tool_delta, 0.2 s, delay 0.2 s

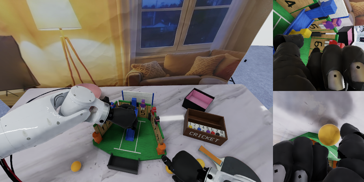R 143 590 156, -22 97 10, 34 17 -92, 54, tips -69 -99 192, -58 -168 207, -50 -116 104, -25 -109 113, -14 -106 107. L -39 473 327, 13 80 59, 98 0 -22, 29, tips -22 119 208, -9 145 208, -23 116 122, -2 109 119, 11 106 111. Camera 619, -1 69 72, 100 2 0

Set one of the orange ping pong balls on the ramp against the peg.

R500501509500500500503t501499500i501501500 L500500500500500500503t500500500i500500500
